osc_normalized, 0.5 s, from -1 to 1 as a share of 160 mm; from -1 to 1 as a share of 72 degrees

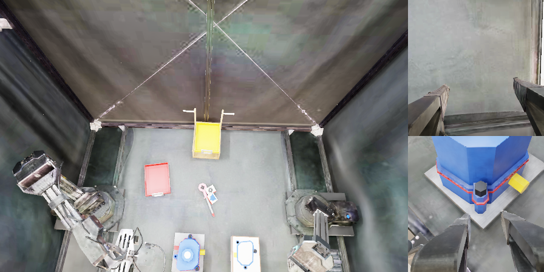R -265 -8 90, 60 60 -53, 71 -70 1, 25. L -180 247 198, -1 -20 -98, -100 3 1, 57. Camera -167 16 1135, 44 0 -90, 2 -100 1

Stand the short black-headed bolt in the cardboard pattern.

[-0.003, -0.004, 0.006, 0.000, 0.000, 0.000, 0.30, 0.000, -0.003, -0.004, 0.002, -0.002, 0.001, -0.58]
